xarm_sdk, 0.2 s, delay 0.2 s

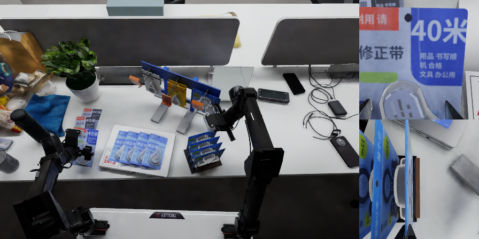R 367 -190 171, -9 49 -86, 94 32 9, 2. L 308 385 82, 63 -8 -77, -11 -99 2, 69. Camera -103 -48 987, 54 0 -84, 3 -100 1
right.set_servo_cartesian([367.3, -189.6, 171.2, 174.1, -29.6, 111.8])
right.set_gripper_position(19)
left.set_servo_cartesian([307.9, 385.4, 81.8, 178.9, -39.2, -5.5])
left.set_gripper_position(667)

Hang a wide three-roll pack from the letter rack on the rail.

right.set_servo_cartesian([351.4, -192.3, 227.6, 168.2, -29.4, 114.3])
right.set_gripper_position(0)
left.set_servo_cartesian([339.2, 348.6, 111.9, 178.0, -52.1, -7.4])
left.set_gripper_position(267)
